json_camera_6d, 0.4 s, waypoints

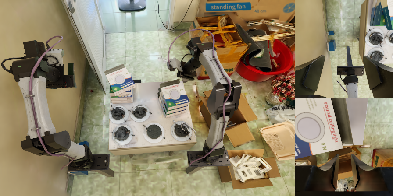R 200 -106 980, -43 41 81, -5 -90 43, 27. L -368 -56 792, 0 0 100, 100 -4 0, 87. Camera 962, -2 -48 -87
{"right": {"position": [0.200, -0.106, 0.980], "rotation": [-0.903, -0.140, -0.406, -0.052, -0.903, 0.427], "gripper": 0.027}, "left": {"position": [-0.368, -0.056, 0.792], "rotation": [-0.038, -0.999, -0.001, 0.999, -0.038, -0.002], "gripper": 0.087}}

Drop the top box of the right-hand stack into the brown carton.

{"right": {"position": [0.113, -0.111, 0.974], "rotation": [-0.833, -0.003, -0.553, -0.286, -0.854, 0.435], "gripper": 0.027}, "left": {"position": [-0.368, -0.056, 0.792], "rotation": [-0.038, -0.999, -0.002, 0.999, -0.038, -0.002], "gripper": 0.087}}
